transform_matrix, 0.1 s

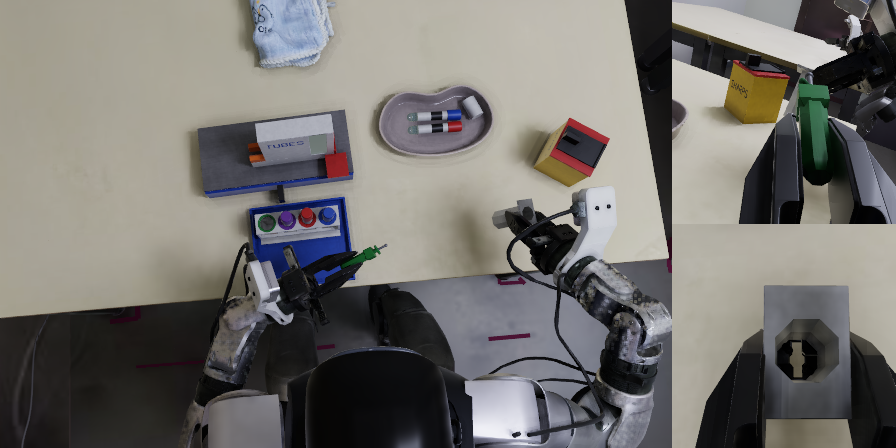R 230 -233 100, 71 37 -59, 13 -90 -41, 26. L 180 5 143, 36 -90 23, -93 -32 19, 11. Camera 114 31 921, 15 -1 -99, -7 -100 0
right matrix: 0.691 0.128 0.712 0.230 -0.219 -0.901 0.374 -0.233 0.689 -0.415 -0.594 0.100; gripper: 0.026
left matrix: 0.098 -0.927 0.363 0.180 0.282 -0.324 -0.903 0.005 0.955 0.190 0.229 0.143; gripper: 0.011

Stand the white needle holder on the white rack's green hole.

right matrix: 0.694 0.242 0.678 0.227 -0.261 -0.793 0.550 -0.209 0.671 -0.559 -0.488 0.114; gripper: 0.000
left matrix: 0.108 -0.931 0.349 0.175 0.297 -0.305 -0.905 0.000 0.949 0.201 0.243 0.145; gripper: 0.000
